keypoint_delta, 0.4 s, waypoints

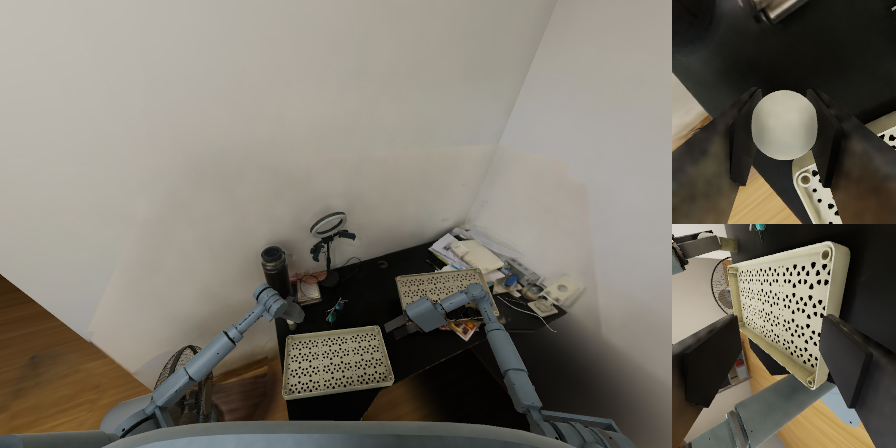R 199 761 418, -79 61 -9, 60 80 7, 60. L -184 811 502, 11 94 32, 94 1 -34, 30. Base. Camera 875, 0 57 82, 100 1 0

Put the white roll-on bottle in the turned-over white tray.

R500500500502504500497496500 L499496499472500509529500488 B500500500
